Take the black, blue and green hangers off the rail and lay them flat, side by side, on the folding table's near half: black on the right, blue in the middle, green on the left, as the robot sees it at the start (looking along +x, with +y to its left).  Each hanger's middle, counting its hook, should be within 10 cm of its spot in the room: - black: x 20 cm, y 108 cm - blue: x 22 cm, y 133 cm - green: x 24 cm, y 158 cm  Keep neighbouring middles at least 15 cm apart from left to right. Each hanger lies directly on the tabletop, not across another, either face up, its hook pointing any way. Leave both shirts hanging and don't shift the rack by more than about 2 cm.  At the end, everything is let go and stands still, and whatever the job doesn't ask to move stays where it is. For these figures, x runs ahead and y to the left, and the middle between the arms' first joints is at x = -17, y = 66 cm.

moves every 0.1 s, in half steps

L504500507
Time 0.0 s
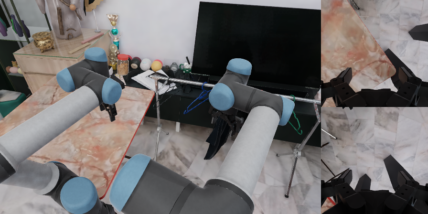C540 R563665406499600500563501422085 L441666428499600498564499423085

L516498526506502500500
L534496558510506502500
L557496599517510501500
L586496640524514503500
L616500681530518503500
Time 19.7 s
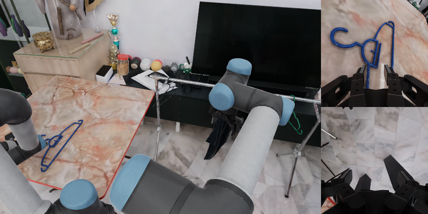C540 R563665406499600500563501422085 L340734443542564564586448495033

L503488500
L503492500
L503494500
L503496500
L503498500
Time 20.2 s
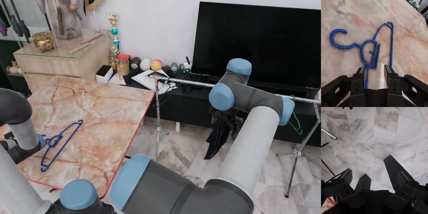C540 R563665406499600500563501422085 L340733443542564564586448495033

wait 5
L502502509500502503500
L511504530497508508500
L526506565494518517500
L547508611492528526500
L571506657491538538500
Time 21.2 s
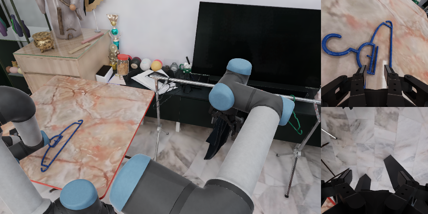C540 R563665406499600500563501422085 L343734450542568560588453491033

L602502699492548548500
L634494735494556556500
L614492691496544547500
L644482710500548551500
L680470723504550555500
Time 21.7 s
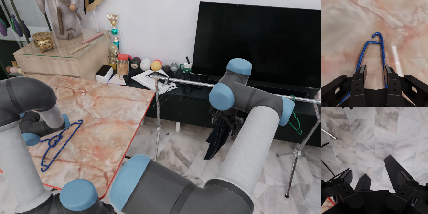C540 R563665406499600500563501422085 L360733480537580547592475469033

L650474680505540544500
L691460696510544550500
L647466645510532534500
L692454661515536540500
L736438672520540544500
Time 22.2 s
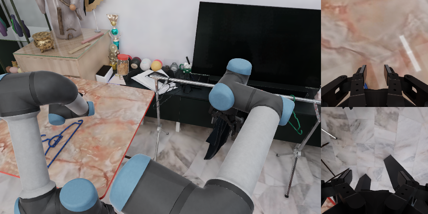C540 R563665406499600500563501422085 L386729506528586544586497450033

L698448639517534536500
L736436642521536538500
L676450599517526528500
L706440600520528528500
L725432593523528528500
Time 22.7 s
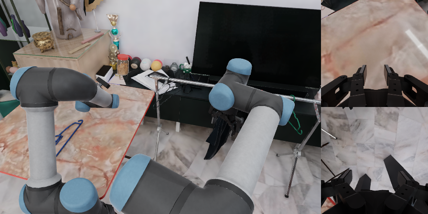C540 R563665406499600500563501422085 L417721525520586548575517437033

L683444571519522524500
L689442563519522521500
L670446551519520518500
L640454538515516513500
L599466526511510509500
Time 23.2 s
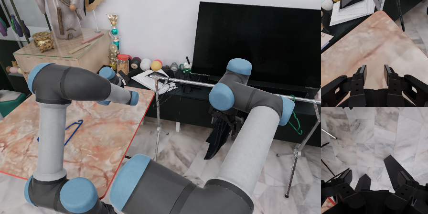C540 R563665406499600500563501422085 L444713534517583553565531431033

L560478516508506506500
L531488510506504503500
L514494506
L507496505
L504496504
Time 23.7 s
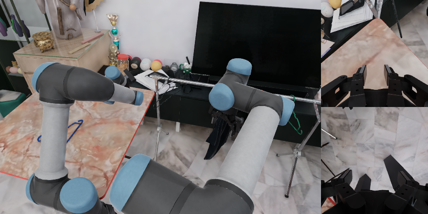C540 R563665406499600500563501422085 L450711536517582555563534430033

L501498504
hold
hold
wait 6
L511508512500500503500
L545530543502500511500
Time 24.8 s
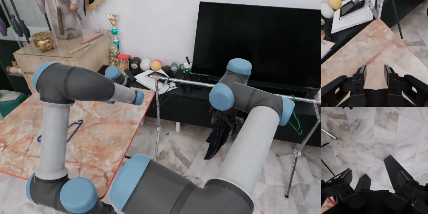C540 R563665406499600500563501422085 L450711537516582556563535430033

L598564587507500523500
L661602627512502535500
L645590609511502530500
L692616620518502538500
L729638613522502542500
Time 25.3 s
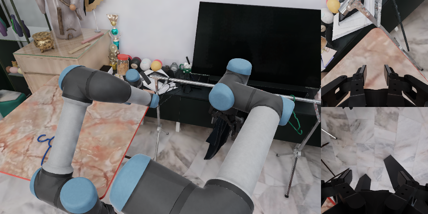C540 R563665406499600500563501422085 L469723552505580560556547432033

L691616586520502534500
L720632573524502538500
L724636551525502537500
L678608533521502529500
L670602518521502527500
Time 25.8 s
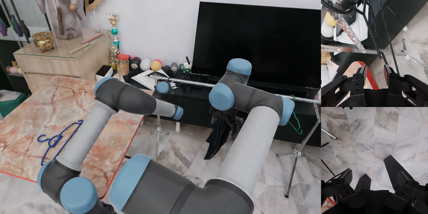C540 R563665406499600500563501422085 L500742564491572569545565438033

L634580505517502519500
L595556500512502513500
L562536497508500509500
L536518498504500504500
L520508498
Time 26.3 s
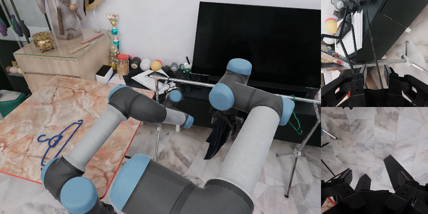C540 R563665406499600500563501422085 L513751564486567573540571442033

L511504498
L506502497
L504502499
hold
hold
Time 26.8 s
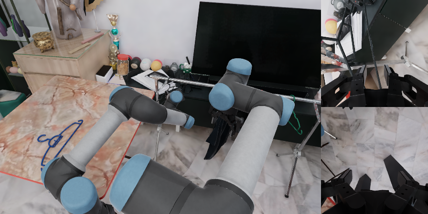C540 R563665406499600500563501422085 L514751564486567573539572442033

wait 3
L497506508508500500500
L494514517515500502500
L493522525524500503500
L493526531528502504500
L493530534531502504500
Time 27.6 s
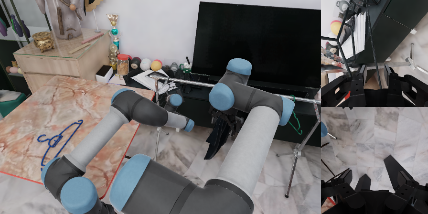C540 R563665406499600500563501422085 L514753567485560578538576448033

L493530534532502506500
L493532534532502506500
L493532534532500506500
L493532534534500505500
L491532535534500505500
